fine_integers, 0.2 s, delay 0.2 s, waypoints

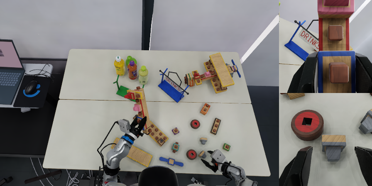R 177 -280 40, 53 56 -64, 72 -70 -1, 53. L 319 52 232, 85 -52 1, -42 -68 61, 31. Camera 41 49 1048, 44 2 -90, 2 -100 -2
17675,-28003,3983,-23673,-9932,-11064,5298,31903,5200,23209,17749,934,14854,3136

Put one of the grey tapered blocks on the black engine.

18269,-27593,2783,-23664,-10139,-11105,5360,31884,5211,23255,17682,979,14774,1670
